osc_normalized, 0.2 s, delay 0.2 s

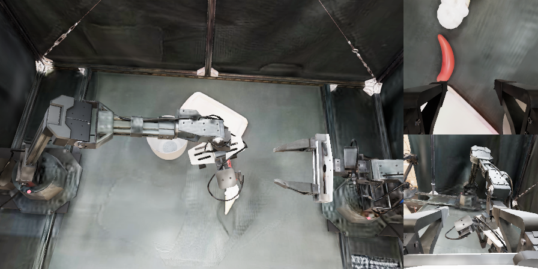R -3 -173 299, -2 100 3, 99 1 12, 61. L 82 -39 75, 1 -3 -100, -35 94 -3, 61. Camera -254 -3 980, 42 1 -91, 7 -100 2

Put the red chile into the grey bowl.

[0.000, 0.000, 0.000, 0.000, 0.000, 0.000, -1.00, 0.009, -0.014, -0.029, 0.005, 0.002, -0.003, -1.00]
